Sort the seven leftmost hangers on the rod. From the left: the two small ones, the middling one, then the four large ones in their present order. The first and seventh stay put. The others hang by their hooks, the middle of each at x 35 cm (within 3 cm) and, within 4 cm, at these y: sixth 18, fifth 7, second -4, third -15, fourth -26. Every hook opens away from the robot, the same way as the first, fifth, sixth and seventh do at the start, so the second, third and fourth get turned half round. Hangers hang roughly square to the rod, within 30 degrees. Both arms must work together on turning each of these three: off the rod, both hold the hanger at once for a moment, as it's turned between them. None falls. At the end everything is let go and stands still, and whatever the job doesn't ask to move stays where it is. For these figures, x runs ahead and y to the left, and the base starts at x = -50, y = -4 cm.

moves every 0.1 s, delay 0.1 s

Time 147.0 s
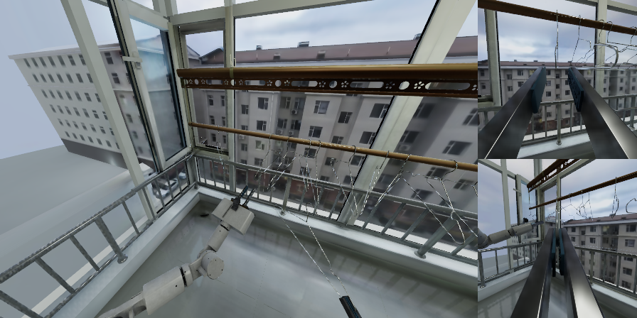C528 R572631298472467590596500530003e650619217 L515613393555464576581502442028e424630284 E500528

L506495510499501500500
L513490521498502500500
L516487525
L517486525
L516486523
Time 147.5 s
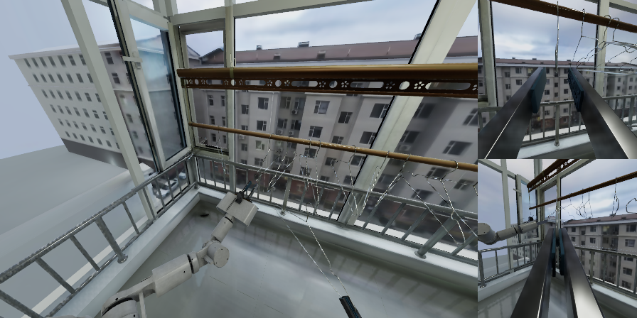C528 R572631298472467590596500530002e650619217 L520611401556466576581500441028e428622292 E500528

L515487521e514449542
L507491513
L500497505
Le498504497
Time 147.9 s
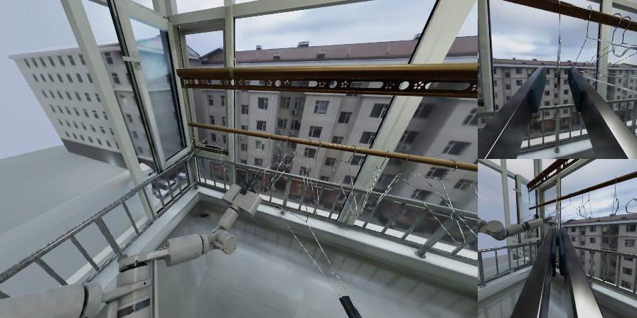C528 R572631298472467590596500530002e650619217 L525606408556466576581500441028e433606304 E500528

Le498506496
Le497507496
Le498507496
L500501500500500501472
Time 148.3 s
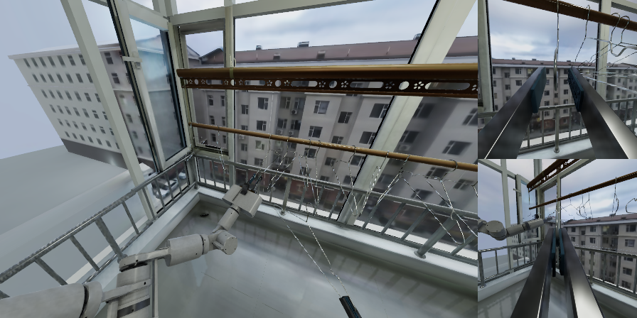C528 R572631298472467590596500530002e650619217 L525606408556466576580500441028e434606305 E500528

L500501500500500501472
L500501500500500500483
hold
hold
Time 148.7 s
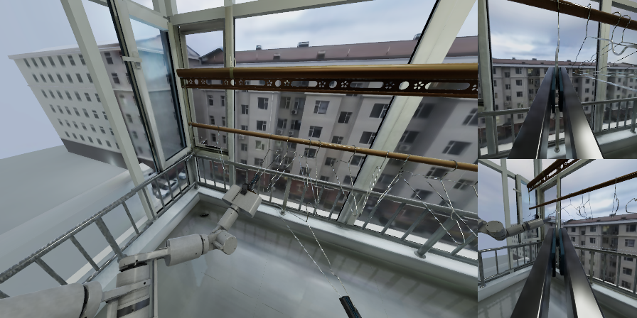C528 R572631298472467590596500530002e650619217 L524606408556466576581500441002e433606305 E500528

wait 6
L497497502
L495494503499501500499
L483497507
L472500511500502499499e475514500
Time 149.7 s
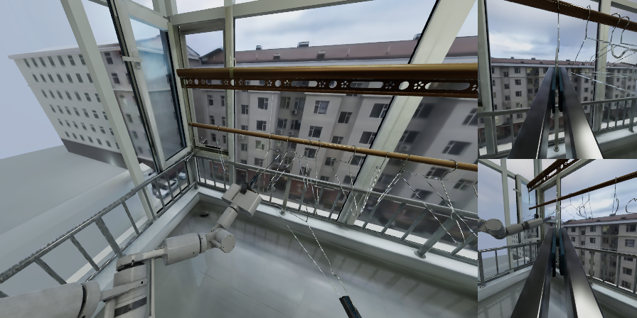C528 R572631298472467590596500530002e650619217 L524605408557467575580500439002e429607305 E500528

L468500514e475513499
L467500514501502501499
L469500513
L470499513500502501499
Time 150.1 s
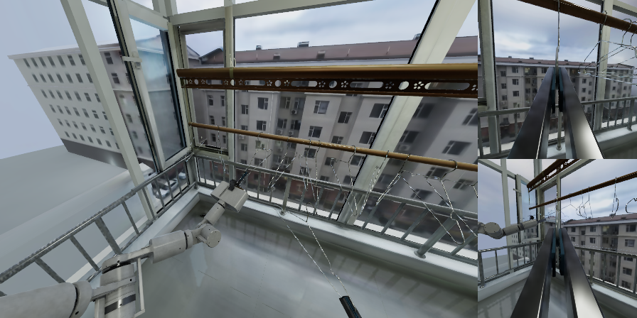C528 R572631298472467590596500530002e650619217 L509606414558467574578499438002e419611306 E500528

L480502509e489504499
L489505505e501506495
L496504501
hold
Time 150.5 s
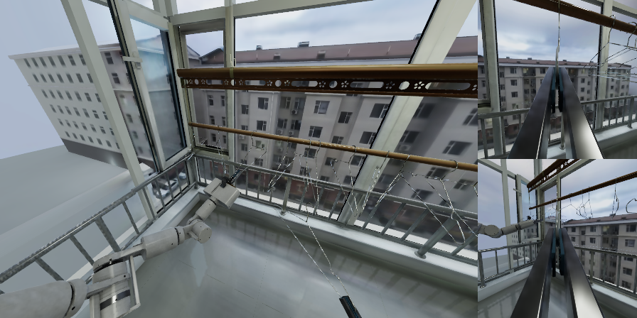C528 R572631298472467590596500530002e650619217 L502606418560467573577500436002e414611307 E500528

hold
hold
L500500500500500499527
L500500500500500499527
L500500500500500500518
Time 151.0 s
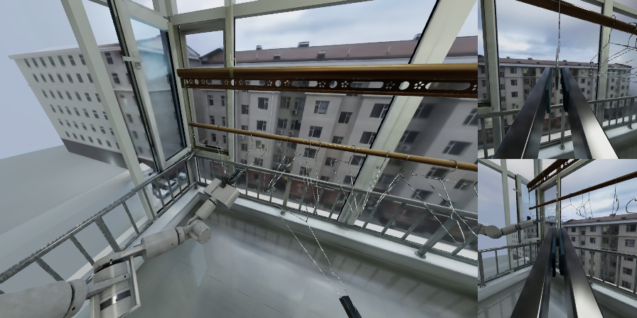C528 R572631298472467590596500530002e650619217 L502606418560466573577499436017e414611307 E500528

L500500500500500500505
hold
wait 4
L492505491
L484509481
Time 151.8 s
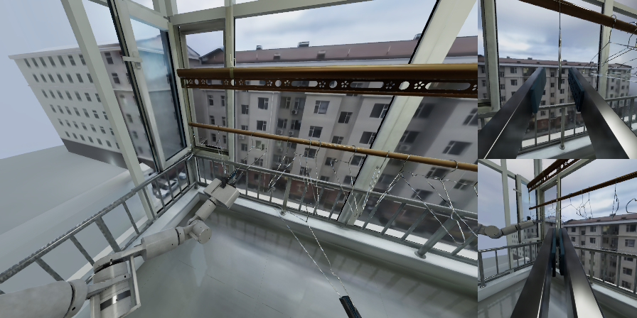C528 R572631298472467590596500530002e650619217 L502606417560466572577499436028e413613306 E500528

L478513473500501500500
L474517469
L471518464499507500500e456523473
L470516459499512500500e447513479
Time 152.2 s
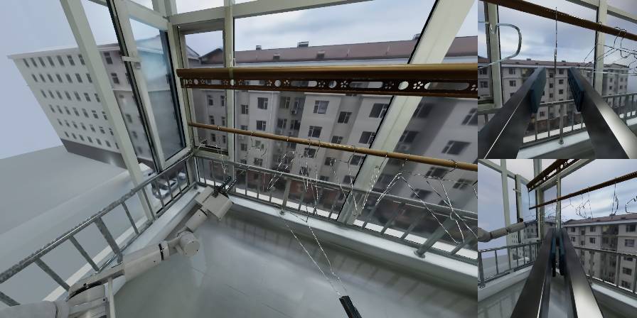C528 R572631298472467590596500530002e650619217 L494610407561466572576500435028e401623299 E500528

R495498502501495500499 L467516455501515502500
R491497505500490501499 L466516453501517501500
R487495509500485500499 L465515452501518501500e448487492
R484495511501481499499 L466514451501518501500e458489489
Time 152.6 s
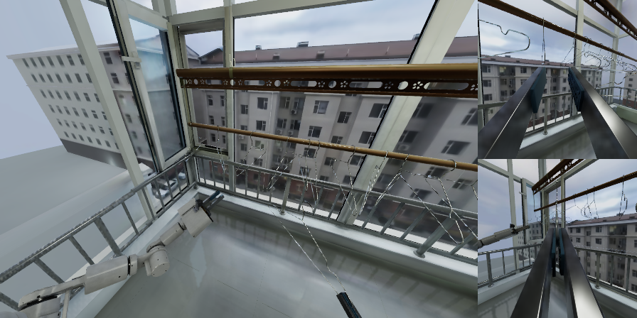C528 R569630300464466587592502539002e653617222 L479617385577466554557498418028e374622293 E500528

R482494512501479499499 L467514451501518501500
R481493513501478499499 L466515451501519501500
R482493513501479499499 L467513452501518501500e480493492
R481493513501478499499 L466512451501518500500e485498489
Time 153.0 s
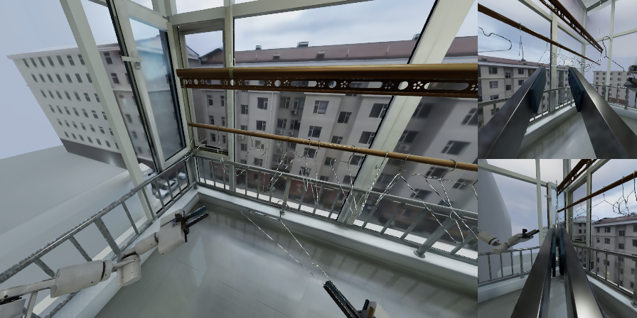C528 R562627304441466573578502563003e661612234 L466622366587465533535499406028e361617291 E500528

R481493513501478499499e508485541 L467515450501519500500
R482493513502478499499 L467514452500519500500
R481492513502478499499 L469513455500517501500e498502496
R481492512501478499499 L470510458501516500500e502506494
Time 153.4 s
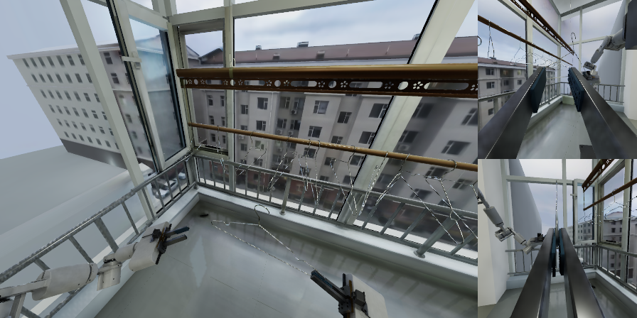C528 R553624310418466546548502588003e664605253 L450627343593464504505500400028e356615289 E500528

R482492512502480500499 L477510466501512500500
R484493511502482500499 L484506475500509500500
R488494508501486500499 L492503489500505500500
R490495506502489500499 L499501498e504508494
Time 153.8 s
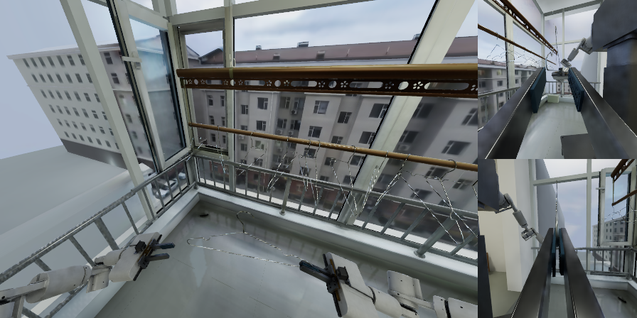C528 R546622315408466520521501598003e661603267 L440631330593465489489501401028e357616288 E500528

R495497504501494500499 Le502508492
hold
hold
hold
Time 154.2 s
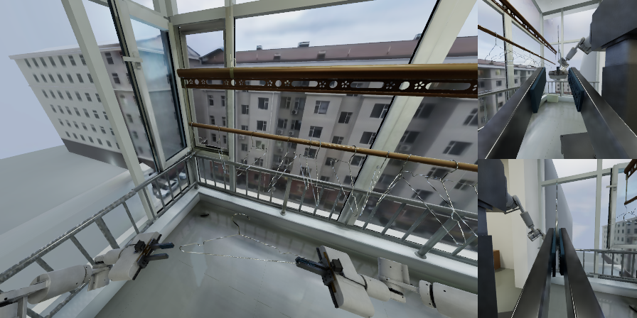C528 R544621316407466513514500599003e659603272 L440631330593465488487501401028e358617288 E500528

hold
hold
hold
B500499506
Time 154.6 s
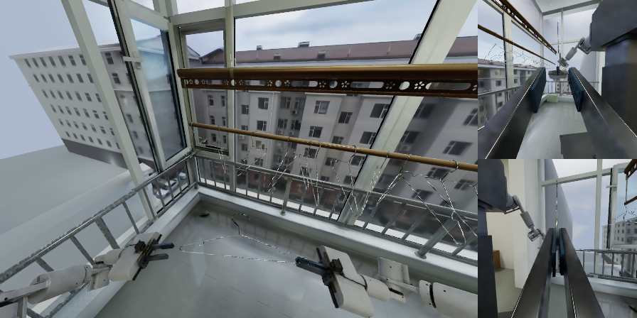C528 R544621316407466513514500599003e659603272 L440631330593465488487501401028e358617288 E500528

B500497511
B500496516
B499496518
B499496520
B499495520
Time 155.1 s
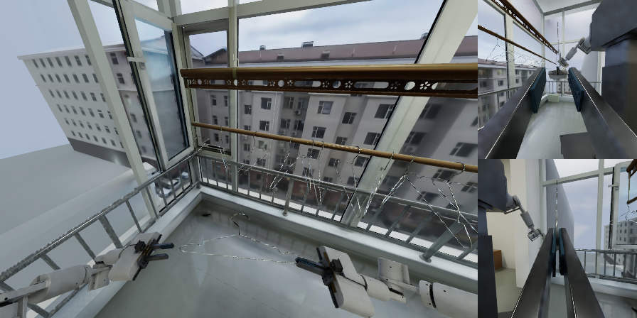C528 R544621316407466512513500599003e659603273 L440631330593465488488501401028e358617287 E500528

B499495520
B500495520
B500495520
B500495520
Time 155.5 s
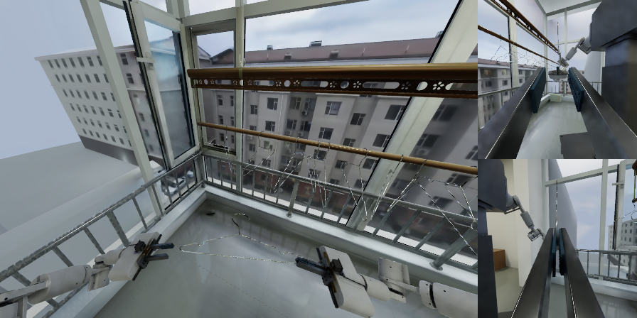C528 R544621316407466512513500599003e659603273 L440631330593465488488501401028e358617287 E500528

B499495520
B500496515
B500498509
hold
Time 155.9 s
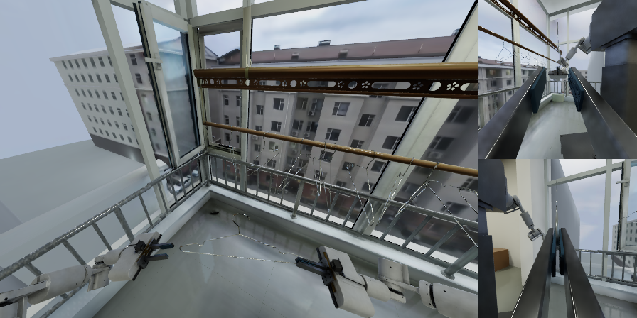C528 R544621316407466513514500599003e659603272 L440631330593465488487501401028e358617288 E500528

hold
hold
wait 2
L509497498
L518493497499500501500
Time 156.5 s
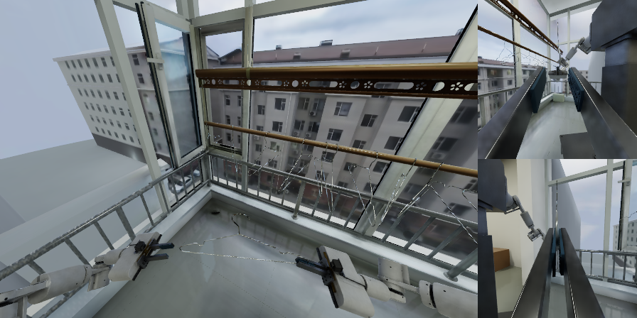C528 R544621316407466513514500599003e659603272 L441631330593465488487502401028e358617287 E500528

L521491497
L522491496e499508488
L523491496e503510489
L523493496
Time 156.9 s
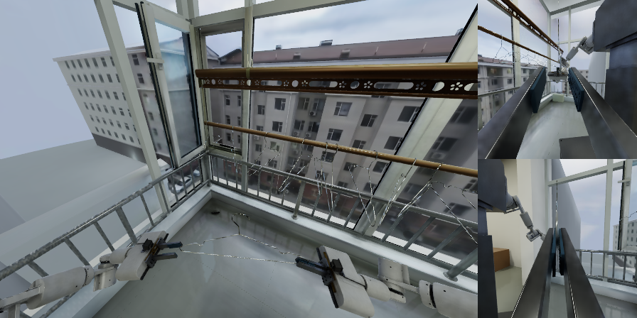C528 R544621316407466513514500599003e659603272 L450627329593466488488500401028e357619284 E500528

L521493497
L519493498
L510496499
L503500499
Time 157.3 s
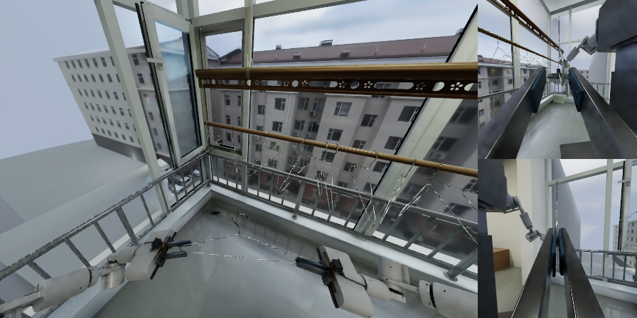C528 R544621316407466513514500599003e659603272 L458624328593465488488501401028e358621283 E500528

hold
hold
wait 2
L500500500499500500472
L500500500499500500472
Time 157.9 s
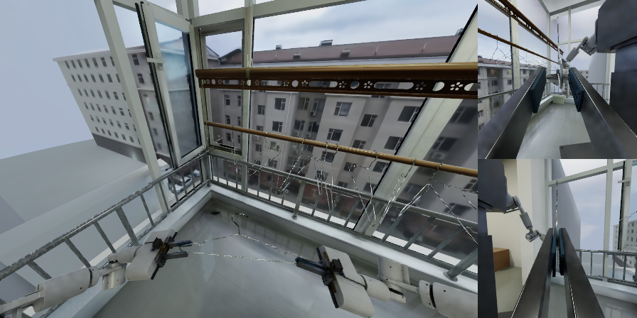C528 R544621316407466513514500599003e659603272 L459623328593465488488501401028e358621283 E500528

L500500500500500500482
hold
hold
hold
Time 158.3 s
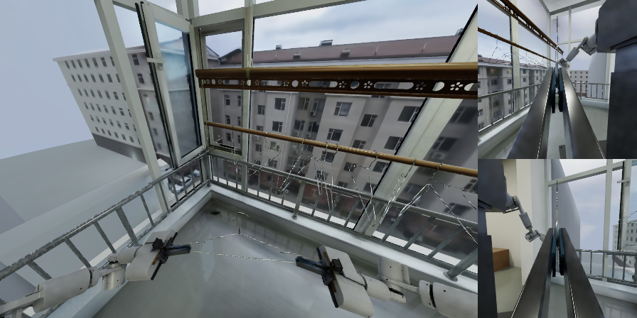C528 R544621316407466513514500599003e658603273 L459624327593465488487500401003e357621281 E500528

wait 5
R500501504500497500499 L499500496500497500498
R501500508500494500499 L499500492500494500498
R500499514500490500499 L499501485500490501498
R500500520501488500499 L499502480500487501498
R499500517501490500499 L499503484500489500498
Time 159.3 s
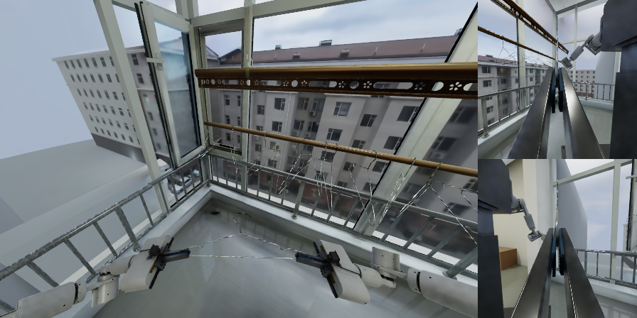C528 R545621320406466505505501600003e655604277 L459624324594466496496500400003e353623274 E500528

R498499512501492500499 L500502488499492500498
R499499506500496500499 L500502493499496500498
L500502497
hold
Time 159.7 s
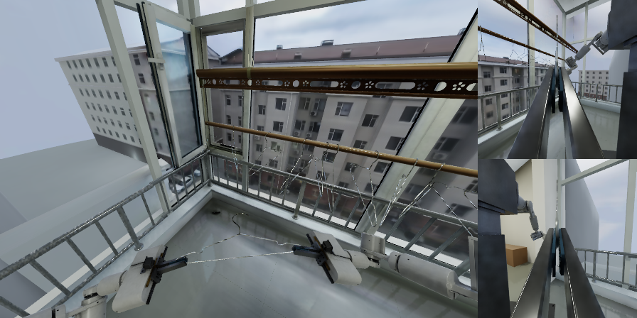C528 R545622325406466494493501600003e648604286 L459624318594466508508499400003e348624260 E500528

hold
R500500500501500500527
R500500500501500500527
R500500500500500500518
R500500500500500500505
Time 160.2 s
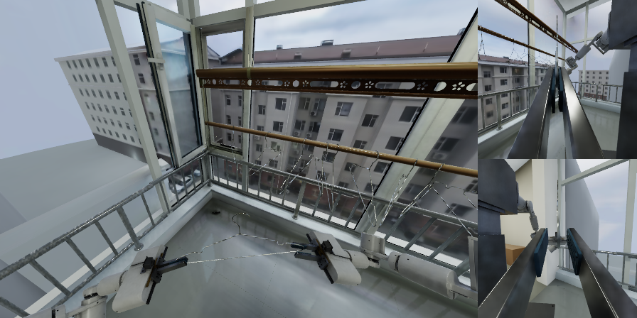C528 R545621325406466494493500600026e648604286 L459624318594466508508499400003e348624260 E500528

hold
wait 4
R513505501
R526510502
R532513503500504500500
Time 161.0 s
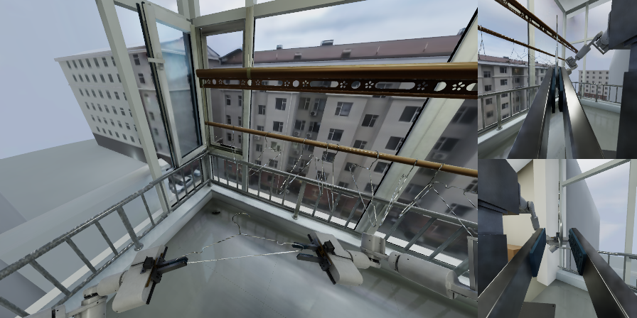C528 R548622325406466493492500600028e648605285 L459624318594466508508499400003e348624260 E500528

R535514504500509501500
R524511505500517501500
R509507506501522502500
R508506506500523502500 L509505505500495500498
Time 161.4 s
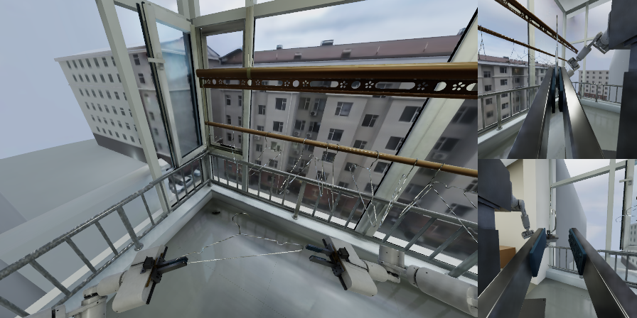C528 R559627327407464510511498599028e653606277 L459624318594466508508499400003e349625260 E500528

R507506506499524502500 L518510509500490500498
R507507505499524502500 L528515512500485500498
R507507505500524502500 L534518516500480500498
R507506505500524502500 L537520518499478500498
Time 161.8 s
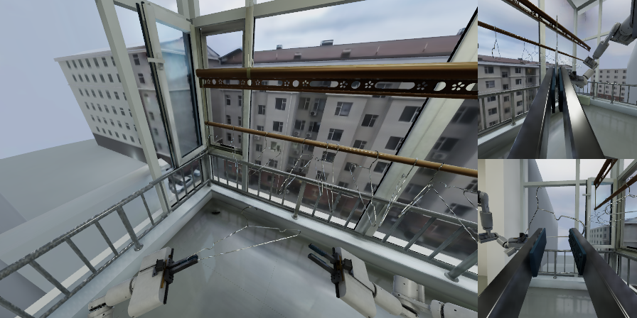C528 R561629329418461542546498589028e658610263 L468629323591466525526500404003e357632252 E500528

R506506504499524502500 L539522519499478500498
R506506505500522503500e487524467 L540521518499477499498
R505506504500520503500e482526468 L541519519500477499498
R505505502500517502500 L543514523499478499498
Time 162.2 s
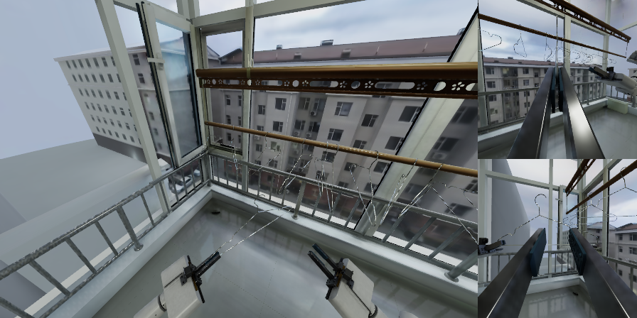C528 R565631332438458567574498567028e655617250 L485638331577466554557501418003e385643236 E500528

R503503502499512502500 L545508528499477499498
R501501501499506501500 L544495532500479499498
L543485534499483499498
L536472537500487499498e535493529
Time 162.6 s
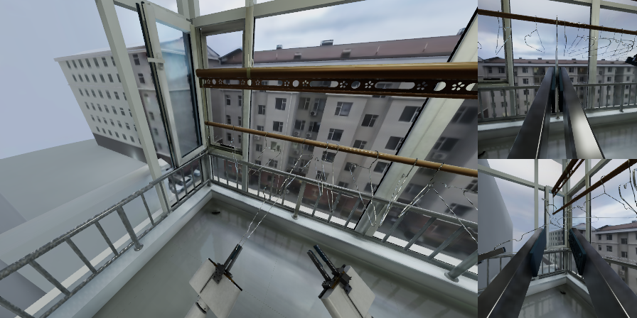C528 R565632332450458575583500556028e651623244 L504641343557467576580502441003e421642230 E500528

L531464536500492498498
L526459533499497498498
L522455533
L520455531
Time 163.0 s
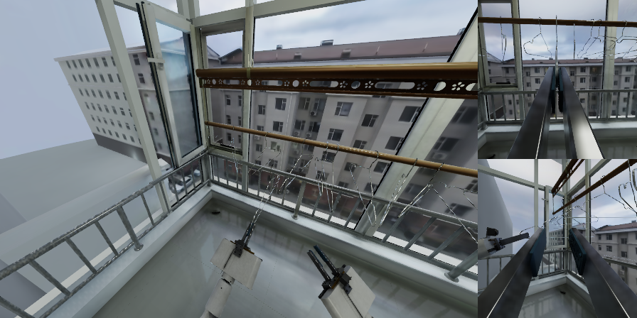C528 R565632332450458575583500556028e651623243 L516626358548467581587502450003e430640244 E500528

L519454531
L517457529
L517459527
L513468521
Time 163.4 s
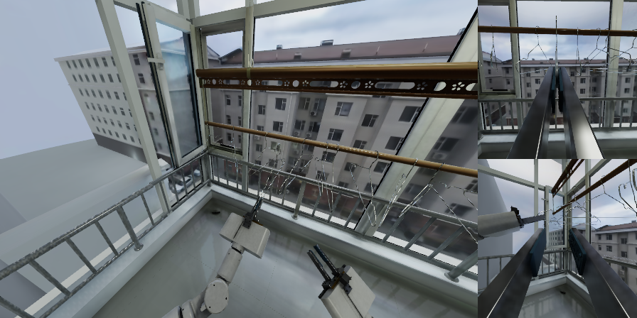C528 R565632332450458575583500556028e651623243 L524607371548467581586501450003e431637262 E500528

L509476516
L504488508
L501496502
hold
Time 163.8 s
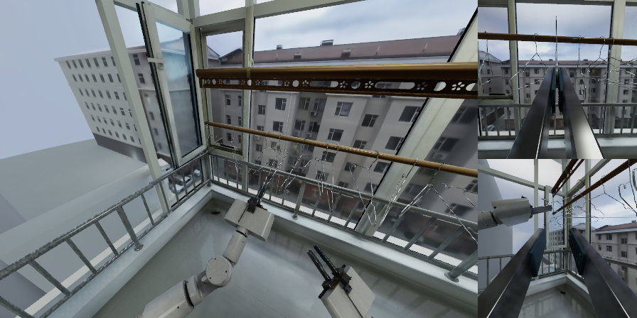C528 R565632332450458575583500556028e651623243 L527598377548466581586500449003e432632274 E500528

hold
L505500509501499500498
L510499518502499501498
L511501519
L510502517502500501498
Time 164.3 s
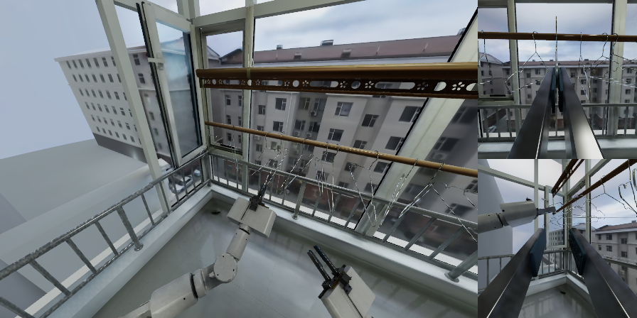C528 R565632332450458575583500556028e651623243 L529599380547466581587502450003e432629280 E500528

L507507513
L505510510
L505510509
L504510509
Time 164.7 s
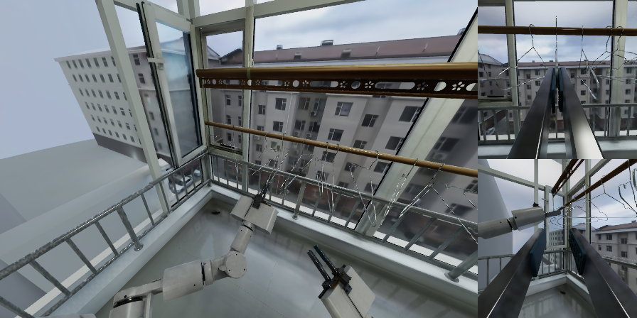C528 R565632332450458575583500556028e651623243 L533602386548465581587503450003e433620292 E500528

L503509507
R501504500 L503511504
R501502500 L502507502
R500497500 L501503501
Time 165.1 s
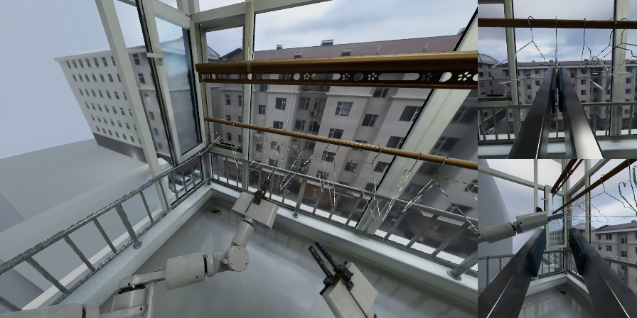C528 R566628332450458575583500556028e654622243 L535601389547465581587503451003e435617296 E500528

R500494500e500496499 L500502500e500497499
R499491499e499492499 Le500493498
R499491499e499492500 Le500493498
R500493500e498493500 Le500493498
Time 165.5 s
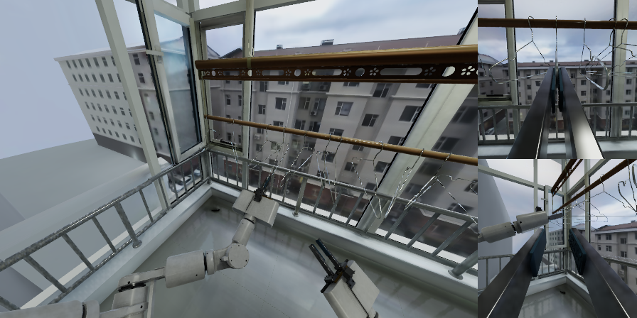C528 R565626330450457575583500555028e654622241 L534598387547465581587503450003e433617295 E500528

R500496500e497494500 Le500493498
Re496495500 Le500493498
Re496495500 Le500493498
Re496495500 Le500493498
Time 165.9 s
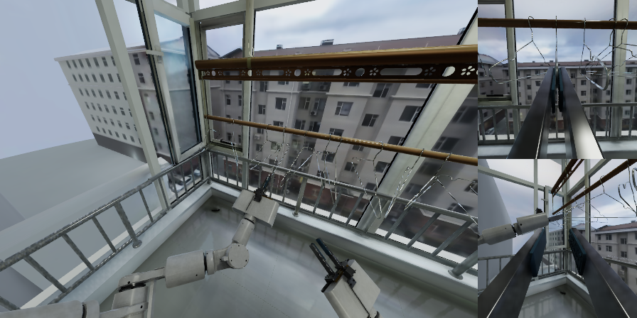C528 R565625330450457575583500555028e654621241 L534598387547465581587503450003e433617295 E500528

Re496496500 Le500493498
L500500500500500500526
L500500500500500500526
L500500500500500500518
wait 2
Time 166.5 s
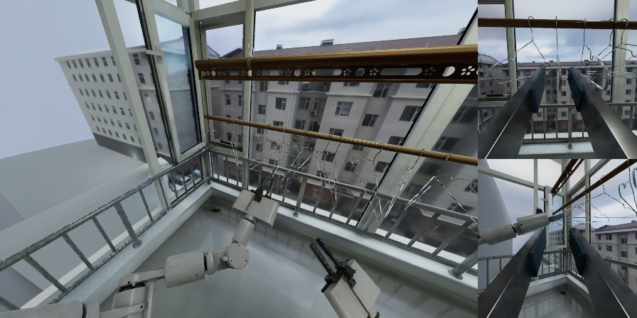C528 R565625330450457575583500555028e654621241 L534598387547465581587503450028e433617295 E500528

hold
hold
hold
hold
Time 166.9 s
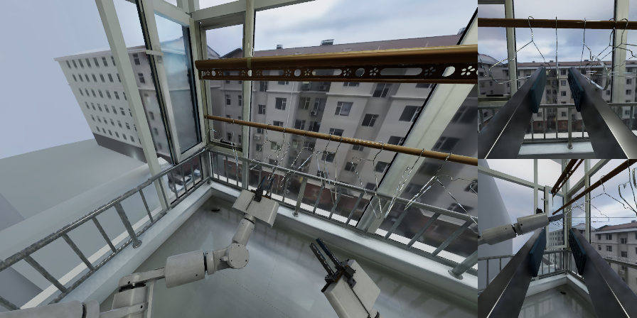C528 R565625330450457575583500555028e654621241 L534598387547465581587503450028e433617295 E500528

R491497509500502500500 L493504489
R482494517500504500500 L487509478
R471490525499505500500 L479516472
R464488531499507500500 L475518469e475538464
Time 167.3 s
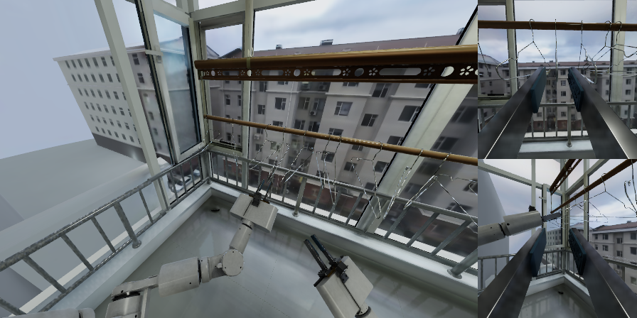C528 R566624338452459577585499552028e656626245 L536601383547464581587503451028e434623292 E500528

R460486535499508501500 L461518476e466537462
R458485537498508501500 L449518484500501499500
R458485537498508501500 L445519489
R457485537498508501500 L441516492501500499500e454520468
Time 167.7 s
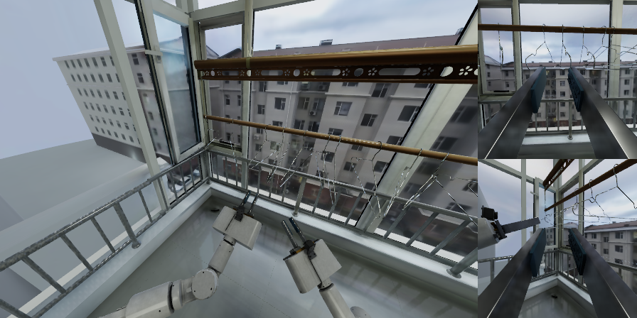C528 R549618353462460583591499541028e635637249 L518608374547464580587502450028e418637280 E500528

R457485536498508501500 L440515494e457518461
R457485537499508501500 L440517493500501500500
R457485538499508501500 L440516493
R456483537499508500500e423494517 L440515493501500500500e454501474
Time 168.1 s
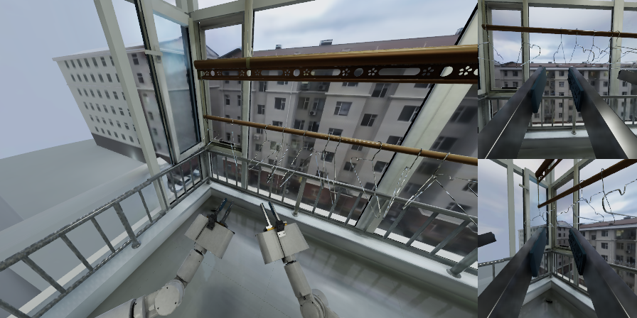C528 R531613369473462588596500529028e606643255 L493614371548463580586501449028e397642269 E500528

R456483537498508500500e425486519 L440515493e457499472
R457484538498509500500 L440516492501501501500
R465482538499507501500 L439515493
R473481538500504501500 L441514493502501500500e460486484
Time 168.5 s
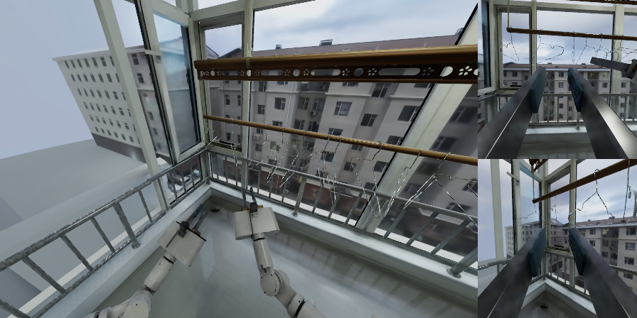C528 R513608385483465592598499517028e578637265 L467621368548461579585500448028e377640261 E500528

R484484532 L444514493e467487482
R491487525 L448514492
R496493513 L460510494501500500500
R499496503 L470507496
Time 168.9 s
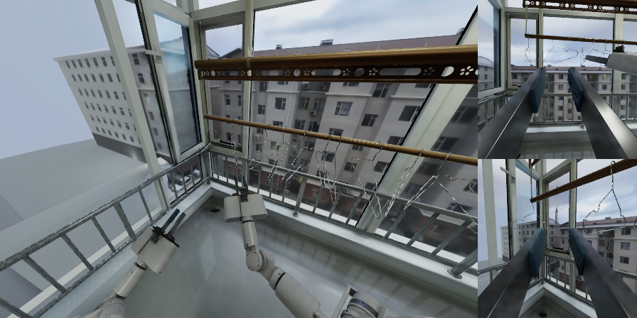C528 R507603398486465592599499514028e568629276 L444625365548459577585500447028e362633257 E500528

L485503498
L496501500
hold
hold
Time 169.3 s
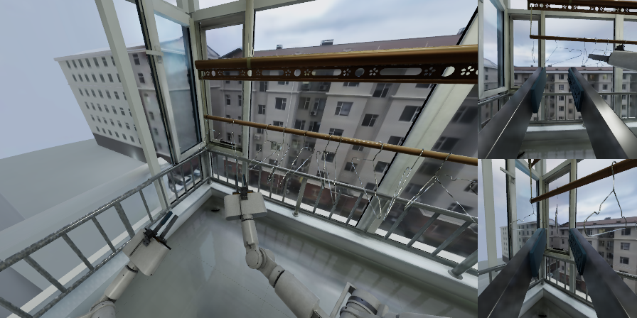C528 R507602399487464592599499514028e567627278 L438627364548459577585501447028e358631256 E500528

R498493508502501500500
R497486516504501501500
R496481520504501501500
R496481521504501500500
R496483522
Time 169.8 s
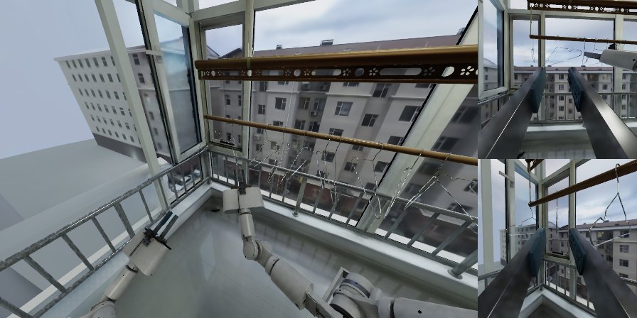C528 R505598405488460591599500513028e565621285 L438627364548459577585501447028e358631256 E500528

R497484523
R497486521
R497489519
R498493511
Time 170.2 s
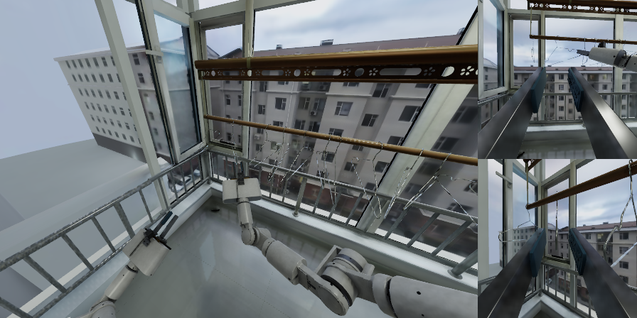C528 R504593414488459591599499513028e561610294 L438627364548459577585501447028e358631256 E500528

R499495502
R499498499
hold
hold
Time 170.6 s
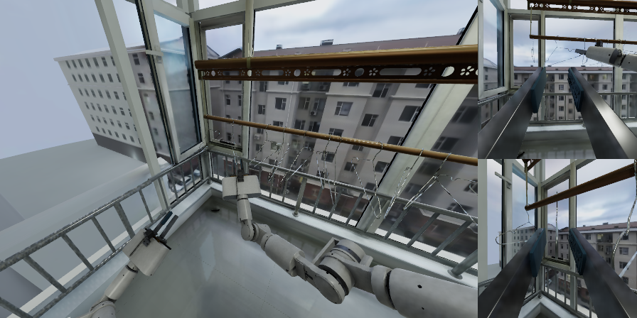C528 R504591416488459590599499513028e560606296 L438627364548459577585501447028e358631256 E500528

hold
R500500500500500500472
R501500500500500500472
R500499500500500500482
hold
